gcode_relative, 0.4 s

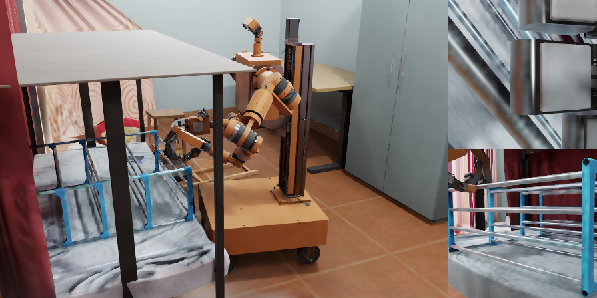R 321 -323 216, -5 99 12, -59 -12 80, 114, tips -130 -31 147, -226 -161 109, -204 -194 105, -175 -219 94. L 474 249 227, 36 9 -93, 87 31 37, 0, tips -140 69 118, -121 91 111, -67 84 91, -45 108 82. Base. Camera 588 2128 964, -17 -92 -34, -98 18 0

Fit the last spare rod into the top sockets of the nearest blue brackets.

T1 G91 G1 X0.0 Y0.0 Z0.0 A0.0 B0.0 C0.0 S113.6
T2 G91 G1 X0.0 Y-1.6 Z-0.2
T2 M100 (index) 0.2 -0.4 -0.9
